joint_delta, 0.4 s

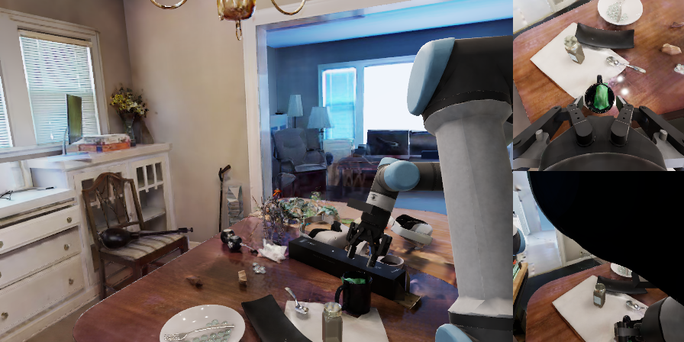R joints -239 -61 96 -110 -70 -129, 473 -370 153, 17 39 -90, 92 -40 0, 66. Camera 134 533 595, 61 -77 -18, -79 -61 -3

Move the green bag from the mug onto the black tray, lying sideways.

R497507499495501492501
